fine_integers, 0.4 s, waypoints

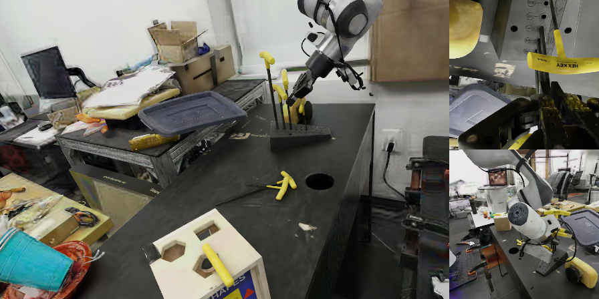R 545 -270 135, 64 27 -72, -38 92 1, 8. Camera 231 539 463, 54 -70 -47, -84 -50 -22
54505,-26997,13494,-4600,23416,1917,755

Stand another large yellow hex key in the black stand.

54766,-26995,11418,-4870,23373,1925,209
